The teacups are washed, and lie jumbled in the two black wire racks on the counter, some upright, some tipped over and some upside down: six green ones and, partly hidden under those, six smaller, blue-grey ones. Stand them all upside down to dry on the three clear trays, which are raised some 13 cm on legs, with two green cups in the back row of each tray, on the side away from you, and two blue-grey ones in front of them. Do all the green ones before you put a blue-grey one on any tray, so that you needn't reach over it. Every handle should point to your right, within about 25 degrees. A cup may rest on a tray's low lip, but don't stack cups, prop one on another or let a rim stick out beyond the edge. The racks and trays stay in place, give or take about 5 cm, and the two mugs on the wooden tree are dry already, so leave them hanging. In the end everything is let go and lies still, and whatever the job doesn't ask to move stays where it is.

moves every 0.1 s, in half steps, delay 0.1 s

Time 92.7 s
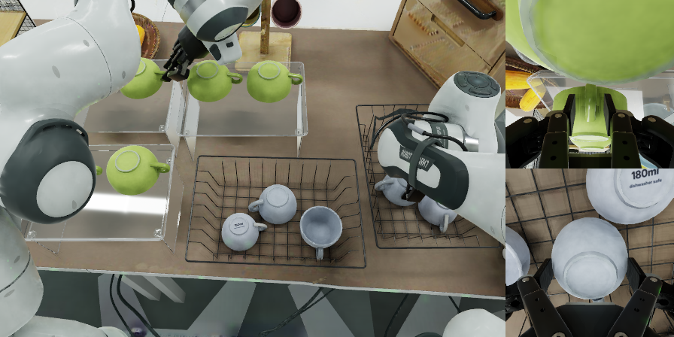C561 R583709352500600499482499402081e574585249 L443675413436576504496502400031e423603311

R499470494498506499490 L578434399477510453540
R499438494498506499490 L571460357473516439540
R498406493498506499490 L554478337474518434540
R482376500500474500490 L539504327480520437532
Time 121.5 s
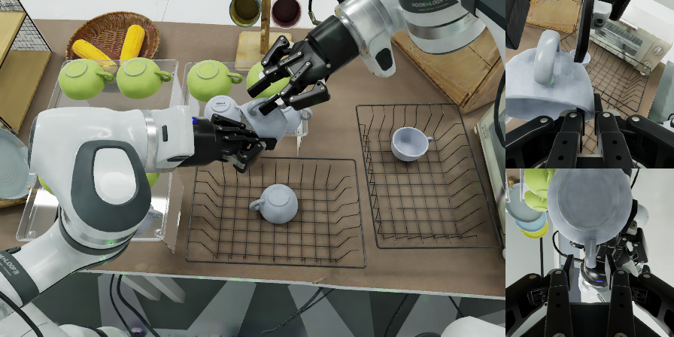C561 R496626348419540458545497411038e587584264 L504641341583549529545474414010e388593227

R488506493
R491502495
R493500496
R494500498503500500462
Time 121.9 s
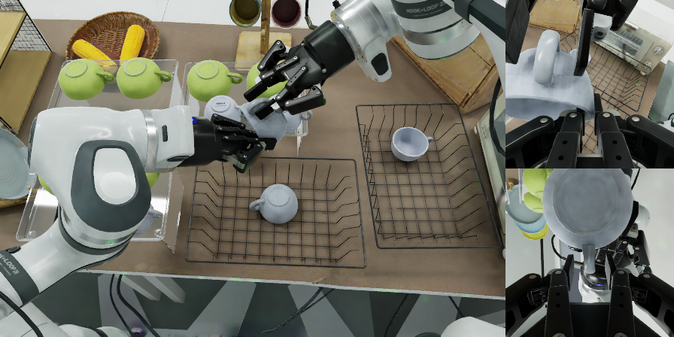C561 R495627348419540458544497411038e586584263 L504641341582549529545474414010e388593227

R494500498503500500462
R494500498503500500464
R494498498503498500480
R494498498503498500488
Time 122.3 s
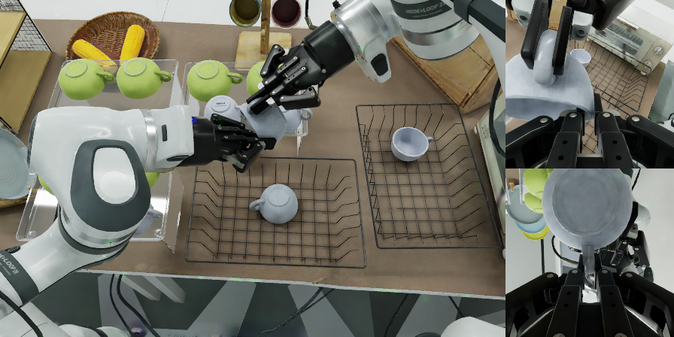C561 R495627348419540458544497410012e586584263 L504641341582549529545474414010e388593227

R494498498503498500488
R494498498503498500488
R494498498
R494498498
R495498496
R495498496
R495498496
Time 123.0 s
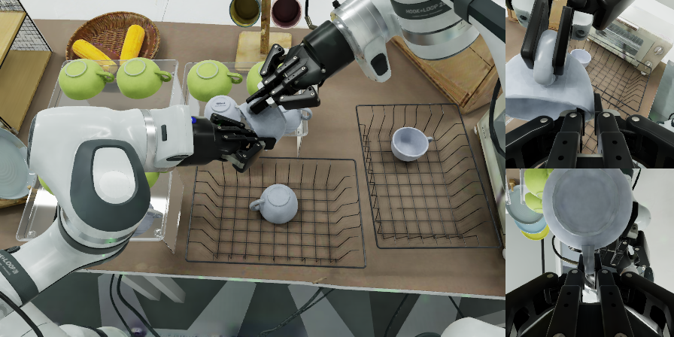C561 R495627348418541459544497410012e586584263 L504641341582549529545474414010e388593227

R495500496
R495500496
R495500496
R495500496
R495500496
R495500496
R495500496
R495500496 L503502497
R495500496 L503502497
R495500496 L503502497498500499520
R495500496 L503502497498500499520
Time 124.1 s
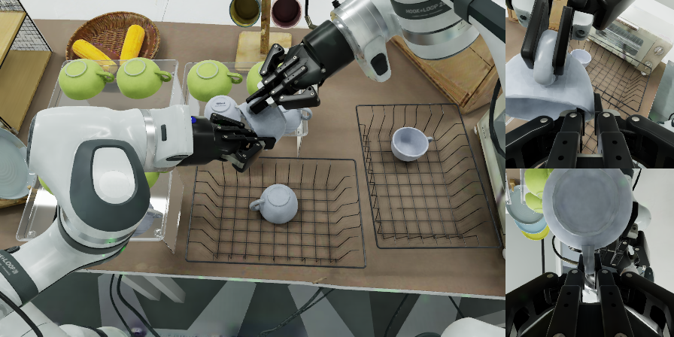C561 R495626348418541459544497410012e586584263 L504640341582549529545474414010e388593227

R495500496 L503502497498500499520
L503504497498500499511
R506498502 L501508498
R509498505 L501506498
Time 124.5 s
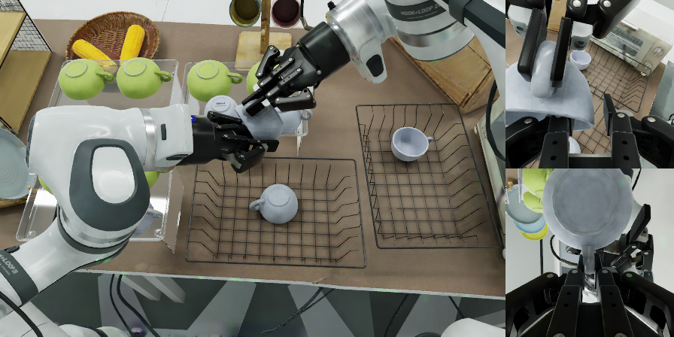C561 R493627347419541458545497411012e585584263 L504640341583548529545475414030e388593227

R509498505 L501506498
R507498504 L501506498
R507500504 L501506498
R506500502 L501506498
R504500501 L501506498
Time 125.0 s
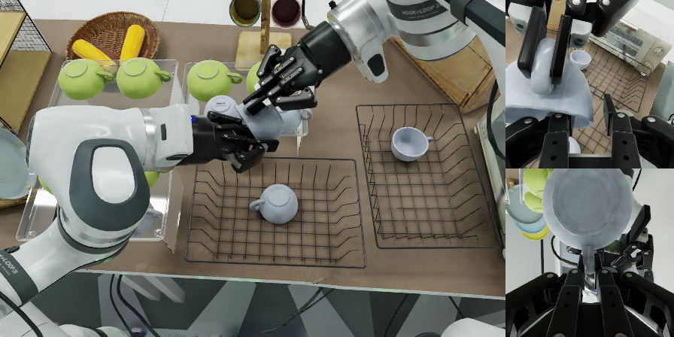C561 R494627347419541459544497410012e585584263 L504640341583548529545475414030e388593227

R504500501 L501506498
R504500501 L501506498
R504498501 L489500494
L475492490
L447476480
